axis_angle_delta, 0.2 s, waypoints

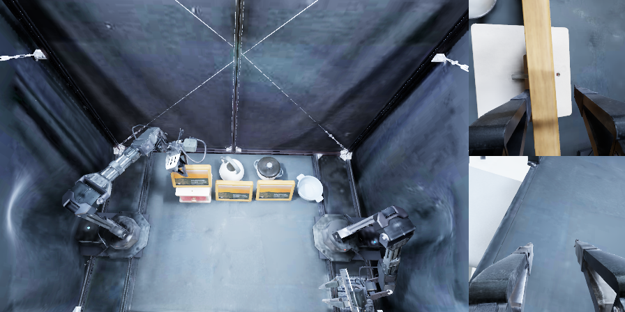R -227 -352 106, -11 92 -37, 95 21 23, 39. L 228 196 213, -29 -44 -85, -95 0 32, 40. Camera -215 15 1235, 45 -2 -89, 1 -100 2

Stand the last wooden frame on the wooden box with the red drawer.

right position: -0.1 0.0 0.1; rotation: -0.85 0.51 -0.08 0.2; gripper: 4.0
left position: 0.5 0.1 1.5; rotation: -0.23 0.97 0.02 0.5; gripper: 4.0
